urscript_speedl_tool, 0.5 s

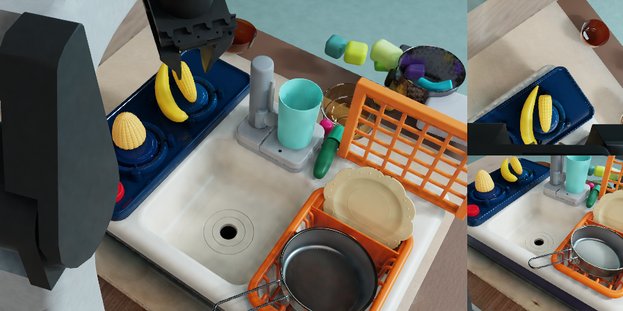R -48 424 432, -14 92 38, 94 1 34, 29. Camera 552, 0 81 59, 100 0 0

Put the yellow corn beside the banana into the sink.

speedl(in_tool([0.016, 0.006, 0.011, 0.04, -0.01, -0.09]), a=5)
rq_move(153)
